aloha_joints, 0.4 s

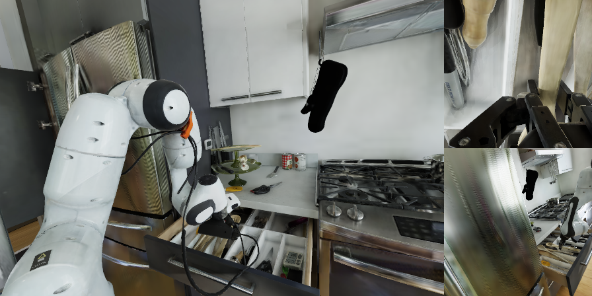R joints -35 22 29 -148 17 192 -33, 520 -64 -98, 39 3 -92, -8 100 0, 22. Camera -130 -414 431, 87 46 -17, 45 -89 -9
[-0.607, 0.375, 0.499, -2.586, 0.295, 3.345, -0.579, 0.26]

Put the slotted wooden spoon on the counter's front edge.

[-0.583, 0.339, 0.482, -2.599, 0.323, 3.315, -0.573, 0.00]
